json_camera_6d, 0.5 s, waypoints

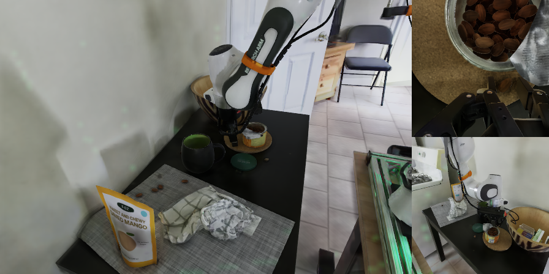R 106 12 900, 20 75 63, -4 65 -76, 32. Camera 531, -4 -84 -55
{"arm": {"position": [0.106, 0.012, 0.900], "rotation": [0.979, -0.123, -0.161, -0.043, 0.652, -0.757], "gripper": 0.032}}

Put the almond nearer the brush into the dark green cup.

{"arm": {"position": [0.105, 0.012, 0.898], "rotation": [0.980, -0.113, -0.165, -0.052, 0.650, -0.758], "gripper": 0.000}}
